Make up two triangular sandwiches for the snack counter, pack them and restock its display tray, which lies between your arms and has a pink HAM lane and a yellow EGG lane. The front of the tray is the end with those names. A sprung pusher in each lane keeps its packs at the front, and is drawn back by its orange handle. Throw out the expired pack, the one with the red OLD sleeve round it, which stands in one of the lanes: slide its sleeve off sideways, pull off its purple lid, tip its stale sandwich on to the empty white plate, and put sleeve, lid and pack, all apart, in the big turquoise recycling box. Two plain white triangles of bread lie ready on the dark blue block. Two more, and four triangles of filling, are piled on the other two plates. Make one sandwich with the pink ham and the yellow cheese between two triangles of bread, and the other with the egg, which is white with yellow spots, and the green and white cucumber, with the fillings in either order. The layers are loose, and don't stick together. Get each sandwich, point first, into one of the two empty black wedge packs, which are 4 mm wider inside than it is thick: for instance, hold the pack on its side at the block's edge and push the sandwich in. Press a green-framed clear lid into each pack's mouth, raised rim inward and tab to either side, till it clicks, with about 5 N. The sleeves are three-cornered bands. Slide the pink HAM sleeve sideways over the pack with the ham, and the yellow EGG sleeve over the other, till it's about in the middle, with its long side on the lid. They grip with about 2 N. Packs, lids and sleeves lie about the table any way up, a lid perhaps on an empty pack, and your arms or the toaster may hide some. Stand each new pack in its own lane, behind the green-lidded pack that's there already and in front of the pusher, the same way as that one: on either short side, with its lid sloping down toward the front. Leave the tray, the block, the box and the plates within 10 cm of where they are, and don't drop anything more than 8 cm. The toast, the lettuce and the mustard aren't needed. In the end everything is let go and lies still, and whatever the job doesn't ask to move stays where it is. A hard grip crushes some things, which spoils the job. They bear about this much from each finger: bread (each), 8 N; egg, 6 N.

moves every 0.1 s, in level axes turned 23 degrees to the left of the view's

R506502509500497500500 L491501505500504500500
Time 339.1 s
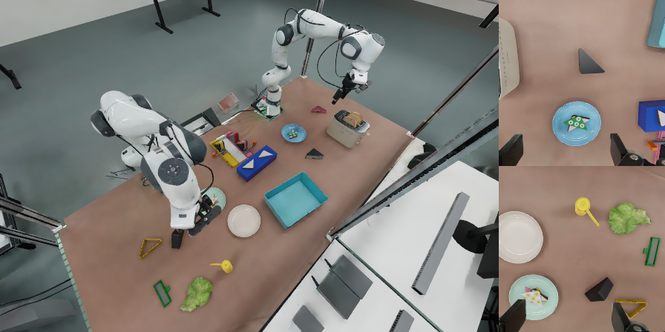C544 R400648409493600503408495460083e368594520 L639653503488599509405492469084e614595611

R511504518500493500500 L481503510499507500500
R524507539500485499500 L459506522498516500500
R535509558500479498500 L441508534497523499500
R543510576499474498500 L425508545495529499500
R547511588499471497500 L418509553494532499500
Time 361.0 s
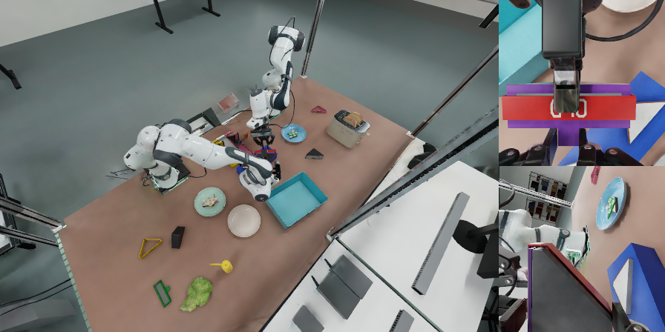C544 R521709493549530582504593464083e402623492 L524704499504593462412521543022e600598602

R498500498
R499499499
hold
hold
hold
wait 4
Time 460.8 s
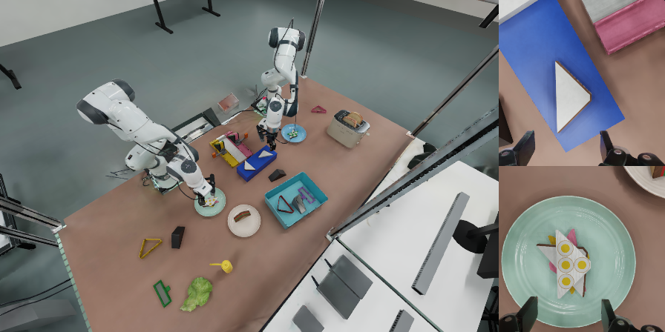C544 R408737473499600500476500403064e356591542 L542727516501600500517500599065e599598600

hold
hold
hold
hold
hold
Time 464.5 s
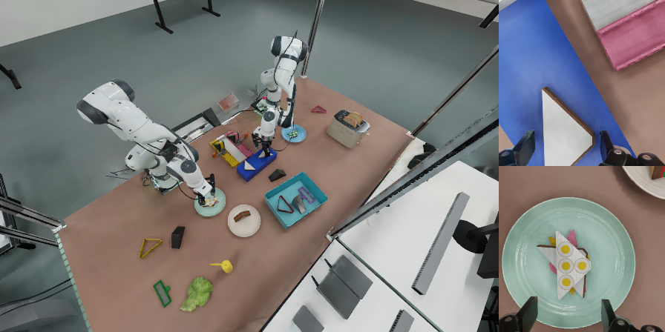C544 R408737473500600500475500403064e356591542 L534745518500600500516500599065e598605587

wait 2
L502497501
L503496501
L503497502
L503497502
L503497502
L503497502
L503497502
L503497502
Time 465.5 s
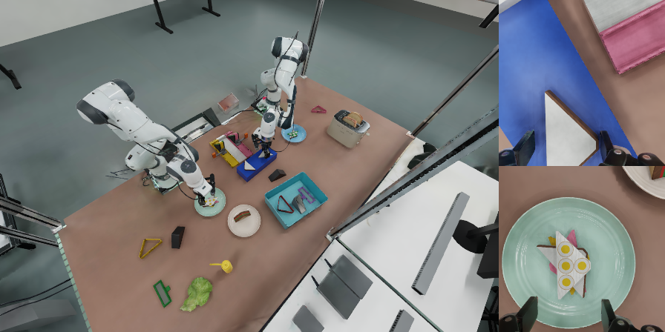C544 R408737473500600500475500403064e356591542 L534745517500600500516500599065e598606586

L503498502
L503499503
L502500503
L502500503
hold
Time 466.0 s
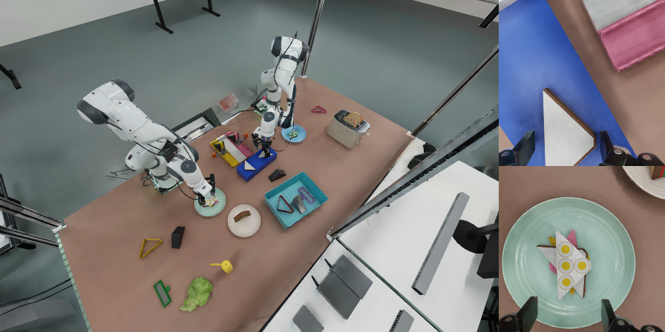C544 R408737473500600500475500403064e356591542 L534745518500600500516500599065e598606586

hold
hold
hold
hold
L500500500500500500486
L500500500500500500486
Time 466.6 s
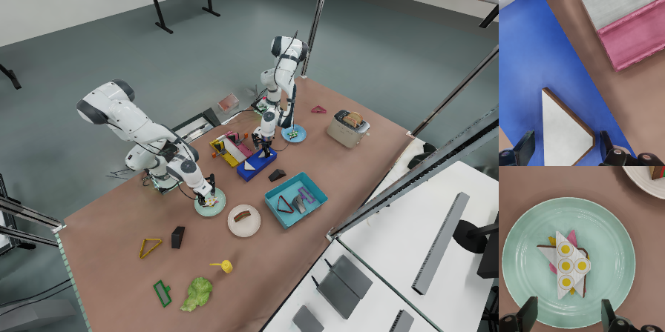C544 R408737473500600500475500403064e356591542 L535745518501600500516500599065e598605587

L499500500500500500487
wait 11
L500498499
L500495499
L500491499
L500488499
L500488499
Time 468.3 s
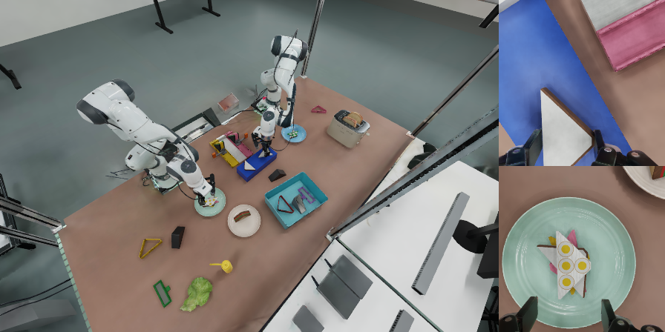C544 R408737473500600500475500403064e356591542 L535743518501600499517500599052e598605587

L500490499
L499493500
L499496501
L498498501
L498498501
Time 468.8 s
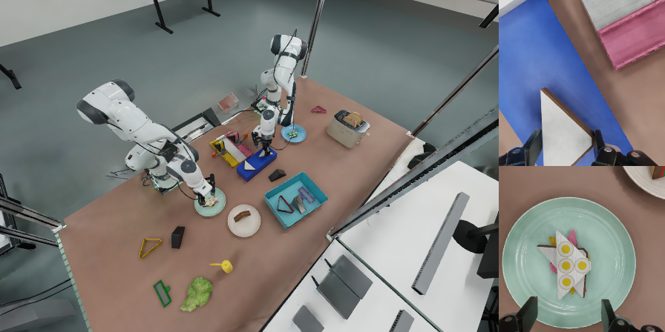C544 R408737473500600500475500403064e356591542 L535741518502600499516501599052e598604589

L498498501
L499498501
hold
hold
hold
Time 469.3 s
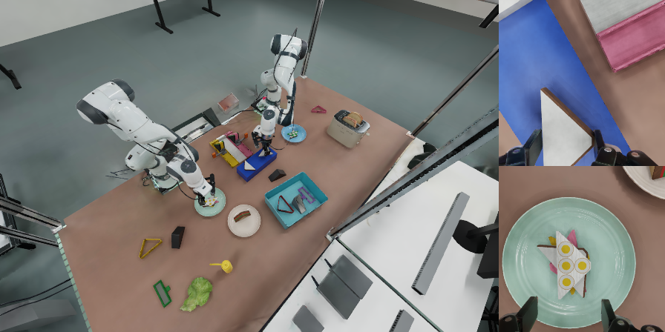C544 R408737473500600500475500403064e356591542 L534741518501600500515500599052e598604589

hold
hold
hold
hold
L501499500500505500500
L501497500500509500500
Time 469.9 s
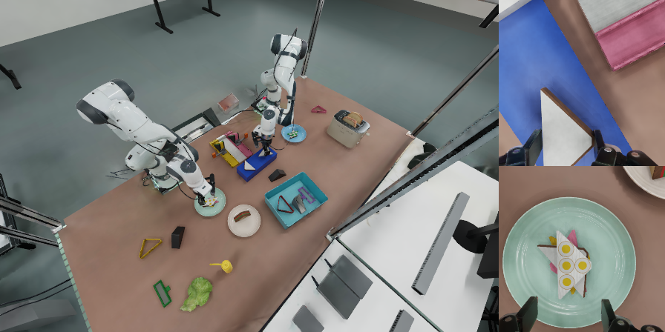C544 R408737473500600500475500403064e356591543 L535741518501600500519500598052e598604589

L503495500500518500500
L504493500500526500500
L505494500500532500500
L506495500500536500500
L507498501499538500500
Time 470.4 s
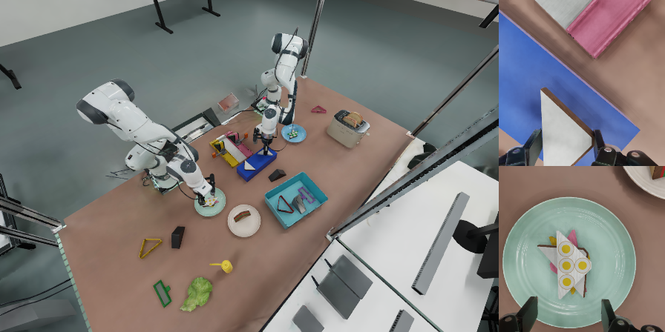C544 R408737473500600500475500403064e356591543 L536738517500600500553500585052e600603590

L508500502499539500500
L508501502499539499500
L509502502498540499500
L508502501498536499500
L508502500498532499500
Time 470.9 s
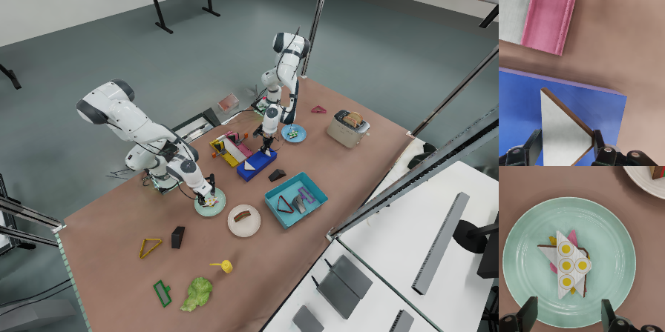C544 R408737473500600500475500403064e356591543 L537738519499600502586500550052e602603590

L506502499497523499500
L505502498497515499500
L503502498497509498500
L502502498497505499500
L502502498497503499500
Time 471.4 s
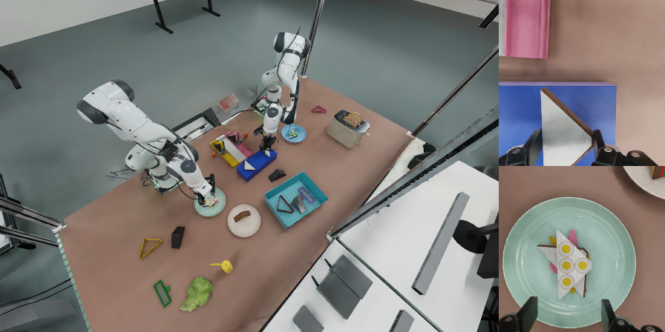C544 R408737473500600500475500403064e356591543 L538738519499600502593500536052e603603590

L502502497497502499500
L503502497497502499500
L502502497
L500502498
hold
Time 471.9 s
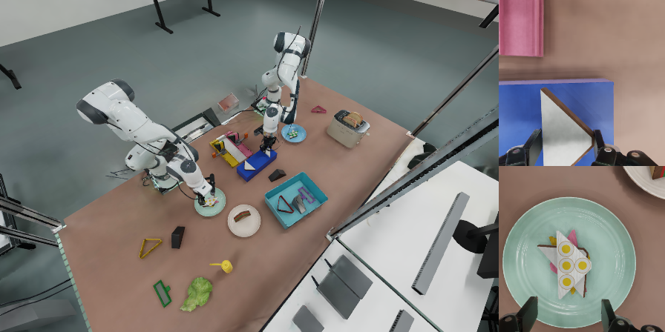C544 R408737473500600500475500403064e356591543 L539739518500600500594500533052e603603590

hold
hold
hold
hold
L500503500
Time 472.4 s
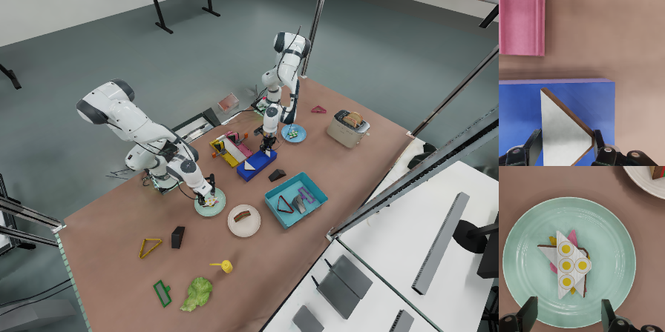C544 R408737473500600500475500403064e356591543 L539739518500600499594500534052e603603590

L500506500
L500511500
L499516500
L499517499
L497518499
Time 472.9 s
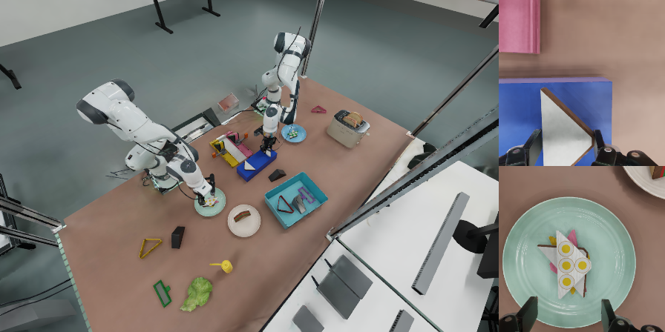C544 R408737473500600500475500403064e356591543 L540741518501600497594500534052e604603589

L495515499
L493513500
L493510500
L493509499
L494508499
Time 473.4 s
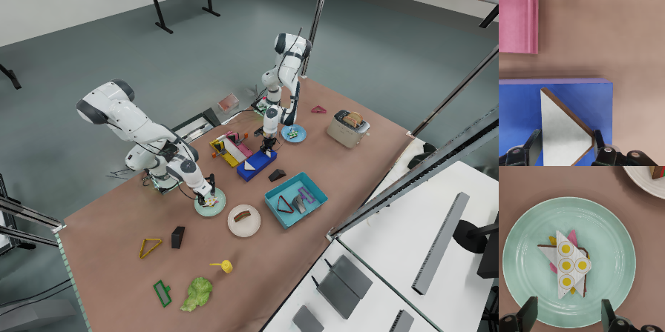C544 R408737473500600500475500403064e356591543 L540742518501600498594500534052e604604588

L494508499
L494507499
L495505498
L496502496
L498500496
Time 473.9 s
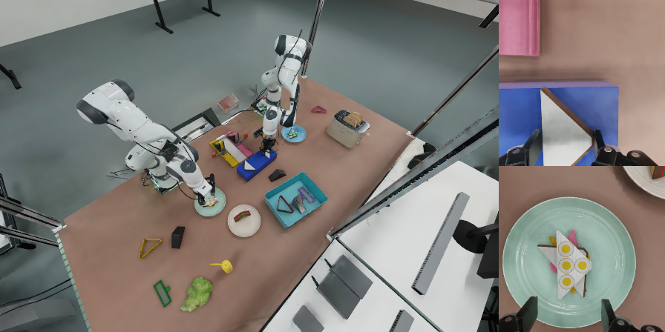C544 R408737473500600500475500403064e356591543 L539745519500600499594501534052e604605586

L499499497
hold
L501499501
L502499502
L502499502
L502499502
L502499502
L502499502
L502499501
L502499501
R502504499 L502499501500500499513
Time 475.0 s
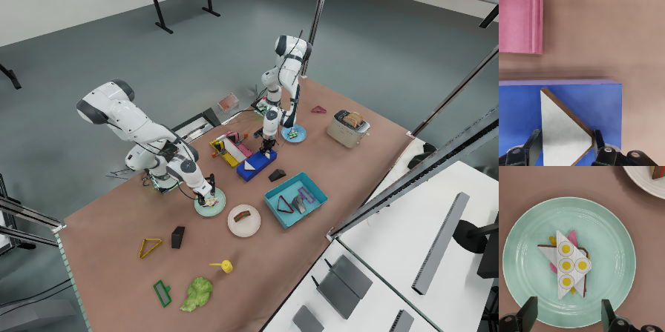C544 R408737473500600500475500403064e356591542 L539745518499600499594501534052e604605585

R505508498 L501499501500500499513
R511518497500498500500 L501496501500500499513
R516528495 L500494500
R519536495500496500500 L501482500500499500500
R520541495501496501500 L502470500500498500500
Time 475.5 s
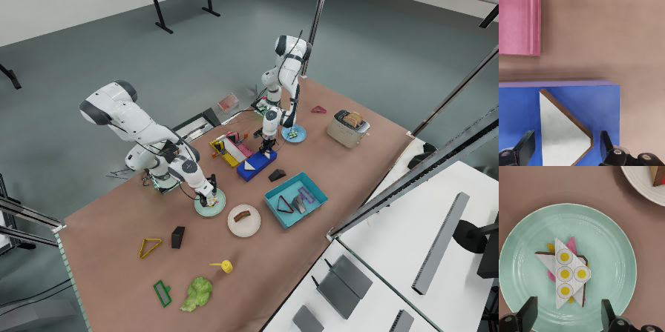C544 R411741473501600499477499403064e360591539 L539744518501600500594499534065e603605587

R518540495502496502500 L513452504500490500500
R516536494502497502500 L525438508500484500500
R513531493 L546431515500473498500
R511528493 L564431522500466496500
R508523494 L577440528499459495500
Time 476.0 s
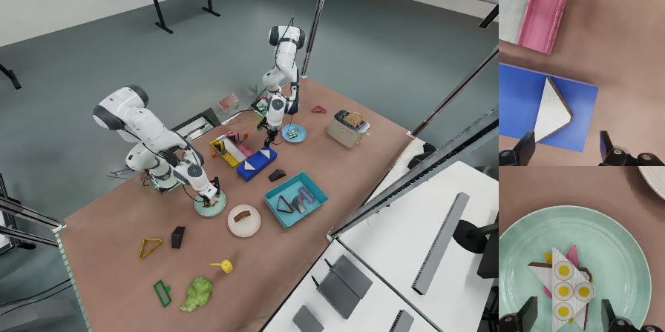C544 R413749473500600500479500402064e369592530 L545725520500600504582498557065e601597603

R508519495 L582448531499455494500
R507515496 L584462532498452494500
R508512496 L582473531499450495500
R507511496 L578486530499449496500
R507511496 L576495530499448497500
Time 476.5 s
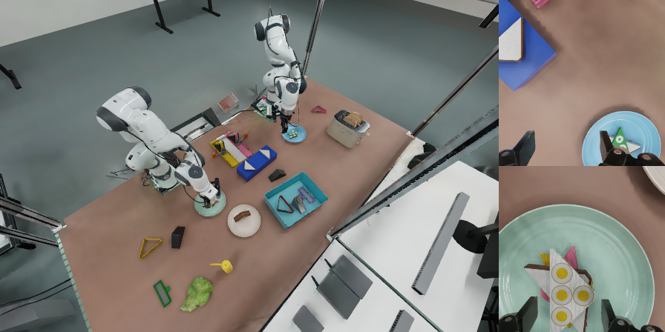C544 R414751472500600500479500402064e371593527 L573711531505600508537491593065e591594633

R507512496 L574506529500448498500
R507513497 L573514529500448498500
R506514497 L571528529500449498500
R504513498 L569540528499450499500
R503511497 L564554525498452499500
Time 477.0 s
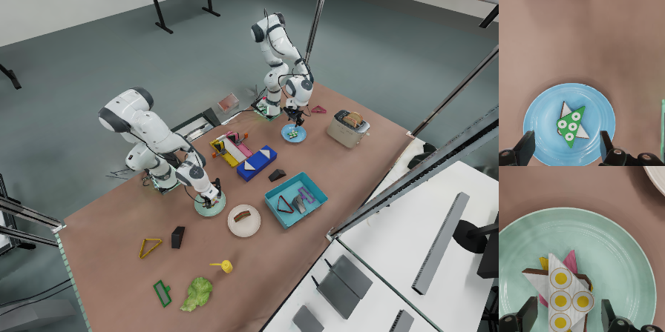C544 R415753472500600500479500402064e373594526 L600717542504599514473487595065e588595639

R503509498 L561563523498454499500
R503508498 L550561518498462499500
R503507498 L538558513499468501500
R503507498 L522542505499479502500
R503507498 L513528500499487502500
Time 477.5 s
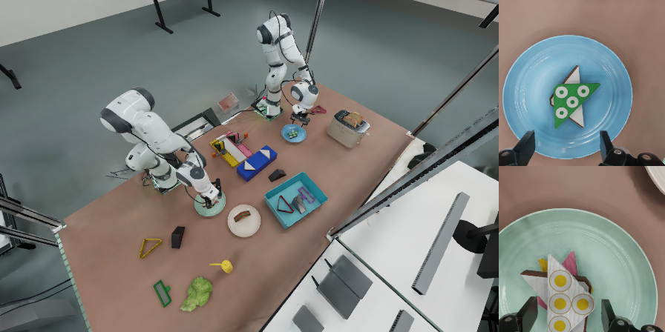C544 R415754472500600500480500402064e374594525 L620737550500599515431489572065e592594628

R502506498 L506515497499494501500
R500504498 L504508496499497500500
R499501498 L504504495
R498499499 L504503495
R498498500 L505503495
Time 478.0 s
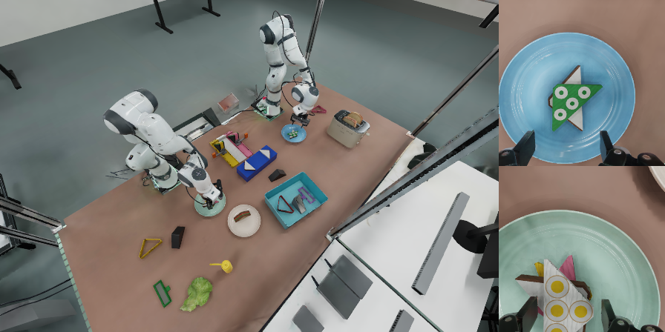C544 R416756471499600501480500402064e377595523 L620739551498599516429488569065e595593625

R499497501 L505503495
R499497501 L504503496
R500497501 L503503497
R500497501 L501503498
R500497501 L500502499
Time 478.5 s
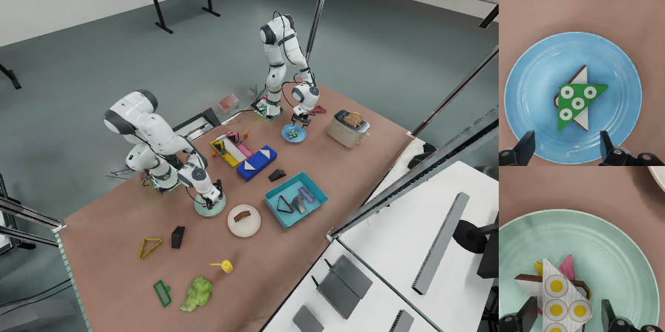C544 R415756471499600501480500402064e377595523 L621739550499599514428489569065e596593624

R500497501
R499497501
R499497501
R499497501
R499498501
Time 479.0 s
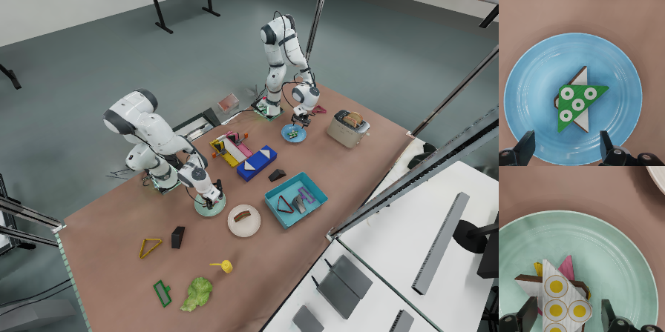C544 R416755471499600500480500402064e376595523 L621740549499599514429489569065e596593623

R499498502
R498499503
R498500503
R498500503
R498500502
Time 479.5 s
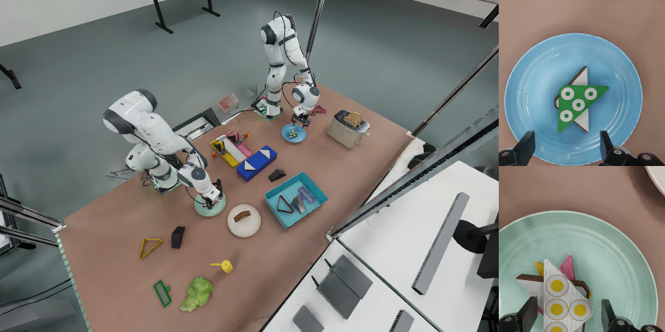C544 R416755471500600500480500402064e376595523 L621740549499599514429489569065e596593623

hold
hold
hold
hold
R500500500500500500486
R500500500500500500486
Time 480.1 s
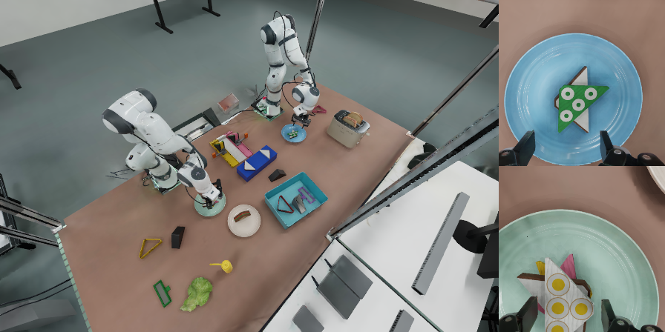C544 R415755471500600500480500402064e376595524 L621740549499599514429489569065e596593623

R500500500500500500486
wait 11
R500498500
R500495500
R500492500
R499488500
R499489500
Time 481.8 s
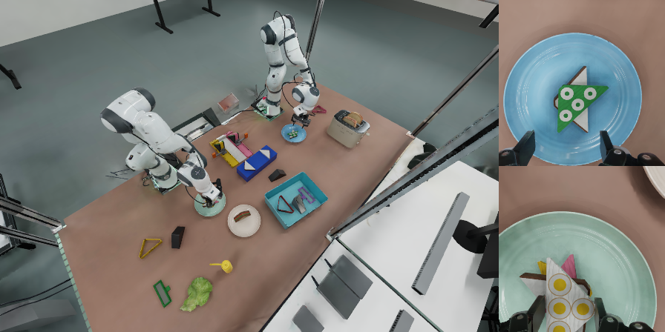C544 R416753471500600500480500402050e374594525 L621740549498599514429489569065e596593623

R499491500
R498494500
R497497500
R497499499
R497500499
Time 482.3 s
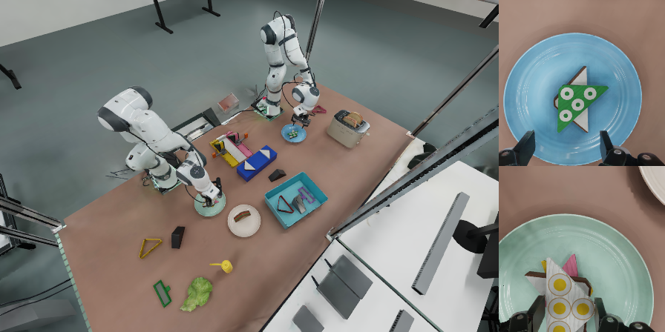C544 R416751472501600500480501402050e372593527 L621740549498599514429489569065e596593623

R497500499
R498500498
R498500498
R498500498
R498500498
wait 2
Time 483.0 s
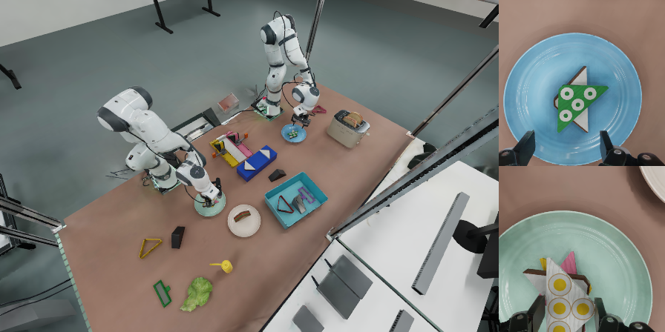C544 R415751471500600500480500402050e372593527 L621740549498599514429489569065e596593623

hold
hold
hold
R510495503
R518489507
R539476515
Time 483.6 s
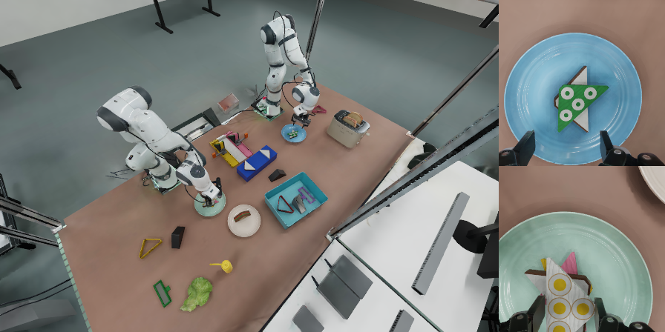C544 R416750472499600500479500402050e371593528 L621739549499599514429489569065e596593624

R558465522
R574455528500503499500
R582450531500507499500
R585451533500518499500
R586455534500526499500
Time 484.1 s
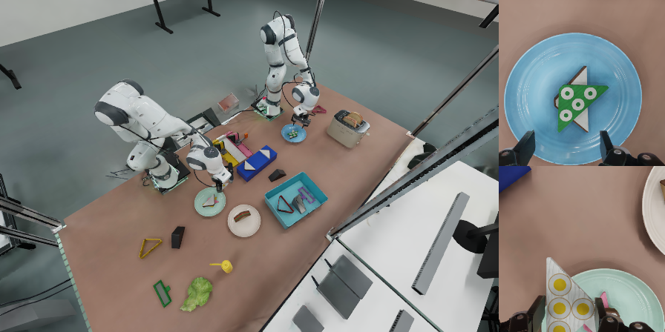C544 R440734481499600498468498405050e369592537 L621739549499599514429489569065e596593624

R590467537501535499500
R593479538502540499500
R596497540503543499500
R600514540504544499500
R598533537505541500500
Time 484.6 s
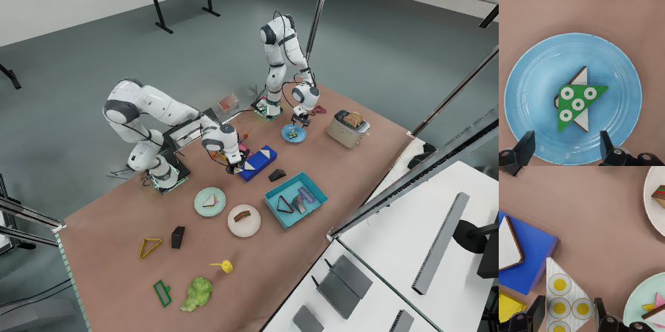C544 R469722494501600496424498435050e375593537 L621739549499599514429489569065e596593624

R594547535505539501500
R578549528506530501500
R564546523505523501500
R545535516504513500500
R531524511503506500500
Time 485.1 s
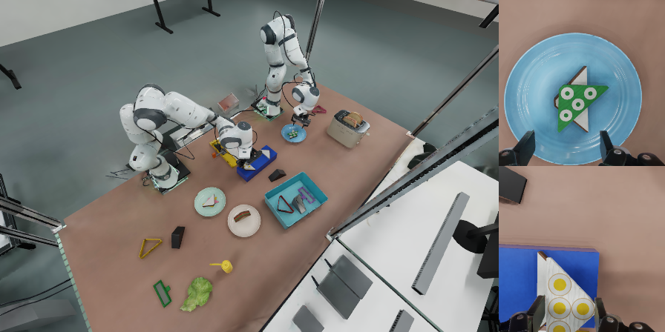C544 R489733501499600498406498465050e394599528 L621739549499599514429489569065e596593624

R521515509502502499500
R516511509
R513511509
R512512510
R512512509
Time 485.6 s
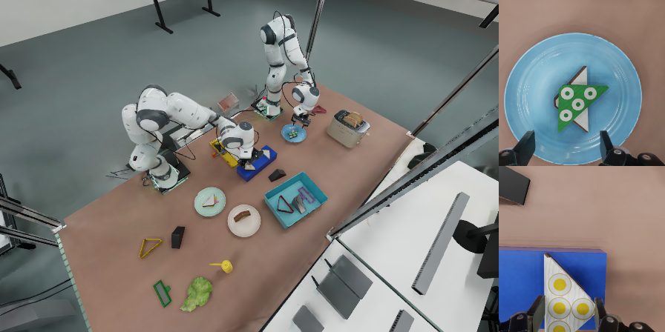C544 R491734502499600499406499466050e396601527 L621739549499599514429489569065e596593624

R511511506
R508508503
R505505500
R502501499
R500498499
